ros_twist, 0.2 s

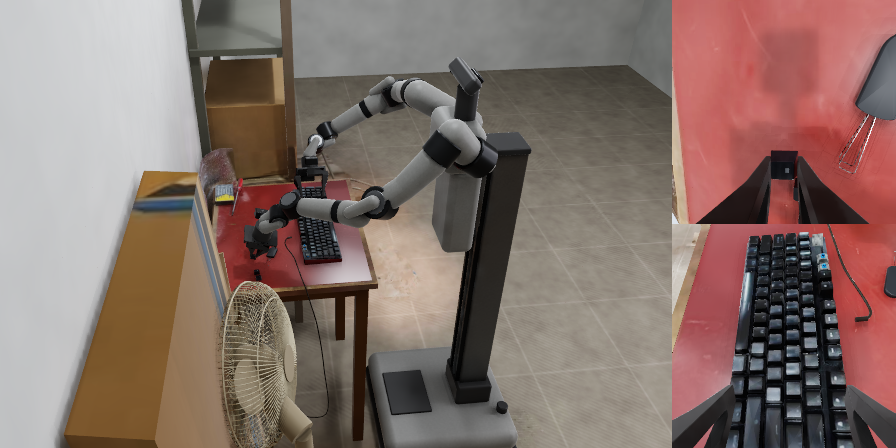R 396 -280 104, -3 77 -64, 100 3 0, 69. L 598 -41 49, 30 -24 -92, -95 -4 -30, 16. Camera 509 1584 1260, -8 -82 -56, -99 10 0

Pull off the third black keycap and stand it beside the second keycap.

right_twist: {linear: {x: 0.000, y: 0.000, z: 0.000}, angular: {x: 0.00, y: 0.00, z: 0.00}}
right_gripper: {position: 0.070}
left_twist: {linear: {x: 0.007, y: 0.014, z: -0.041}, angular: {x: 0.00, y: 0.02, z: 0.01}}
left_gripper: {position: 0.000}
